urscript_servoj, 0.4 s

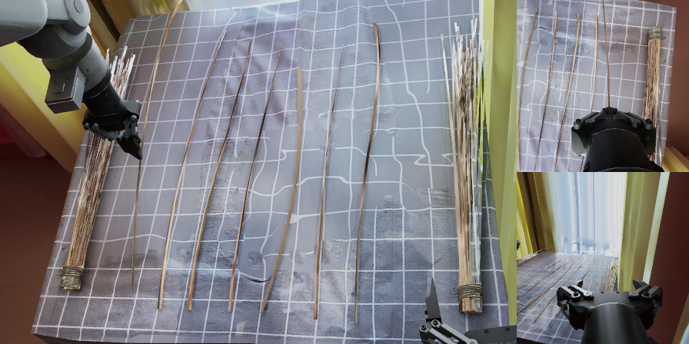R joints -132 75 35 135 9 7 -3, 300 -218 177, 96 15 -25, 16 -99 2, 102. L joints -44 -73 145 -71 4 -44 9, 540 306 76, -6 -1 -100, -13 99 0, 2. Camera -8 -197 869, 52 30 -80, 14 -96 -26
servoj([-2.3117, 1.3106, 0.6114, 2.3530, 0.1527, 0.1163, -0.0455]) # right
rq_move(0) # right
servoj([-0.7657, -1.2663, 2.5368, -1.2371, 0.0766, -0.7638, 0.1544]) # left
rq_move(249) # left

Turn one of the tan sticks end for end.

servoj([-0.7342, -1.2540, 2.4793, -1.1302, -0.1295, -0.7100, 0.3399]) # left
rq_move(255) # left
